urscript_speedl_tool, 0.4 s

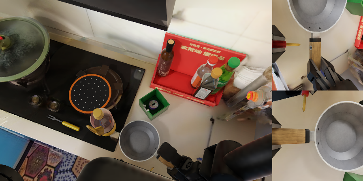R 144 819 20, -20 97 16, 62 0 78, 30. L 26 828 -22, 71 63 32, 65 -43 -62, 14. Camera 886, 0 93 38, 100 0 0

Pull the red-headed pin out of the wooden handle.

speedl(in_tool([0.000, 0.000, 0.000, 0.00, 0.00, 0.00]), a=5) # right
rq_move(255) # right
speedl(in_tool([-0.018, -0.187, -0.149, 0.07, -0.29, 0.71]), a=5) # left
rq_move(255) # left
